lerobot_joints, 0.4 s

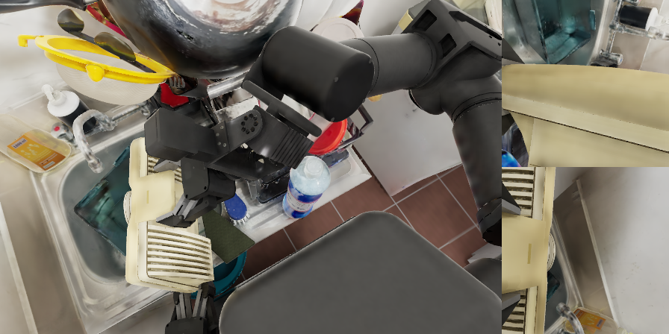R joints -72 -35 60 -128 -115 56 -34, 321 101 321, 22 77 -60, 94 -33 -8, 76. L joints 80 23 -3 -154 23 3 0, 195 140 148, 85 -40 -36, -25 -89 38, 34. Camera 159 36 792, 27 -15 -95, -49 -87 0
{"right_j1.pos": -71.8, "right_j2.pos": -34.6, "right_j3.pos": 59.6, "right_j4.pos": -127.6, "right_j5.pos": -114.6, "right_j6.pos": 56.3, "right_j7.pos": -34.1, "right_grip.pos": 72, "left_j1.pos": 80.1, "left_j2.pos": 23.2, "left_j3.pos": -3.1, "left_j4.pos": -153.6, "left_j5.pos": 23.4, "left_j6.pos": 2.8, "left_j7.pos": -0.4, "left_grip.pos": 32}

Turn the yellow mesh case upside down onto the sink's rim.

{"right_j1.pos": -73.0, "right_j2.pos": -23.0, "right_j3.pos": 63.3, "right_j4.pos": -122.0, "right_j5.pos": -113.3, "right_j6.pos": 56.2, "right_j7.pos": -44.0, "right_grip.pos": 69, "left_j1.pos": 74.4, "left_j2.pos": 23.5, "left_j3.pos": -5.5, "left_j4.pos": -147.3, "left_j5.pos": 46.7, "left_j6.pos": 2.1, "left_j7.pos": -12.2, "left_grip.pos": 0}
